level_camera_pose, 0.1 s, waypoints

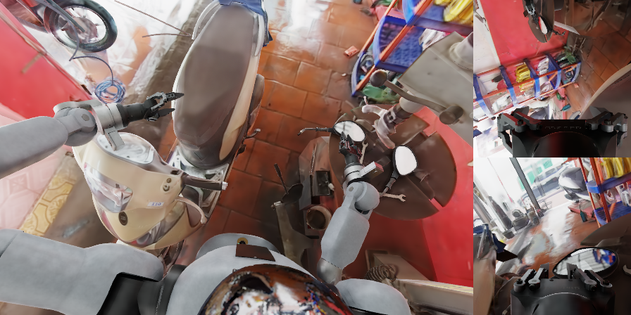R 457 867 439, 11 31 95, 88 41 -24, 29. L -186 633 438, 76 40 51, -49 87 6, 102. Camera 962, 0 93 36, 100 0 0
R614717360511531595588541476029 L454658359576540551451587506102

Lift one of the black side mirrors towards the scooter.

R605719362523534591575554461029
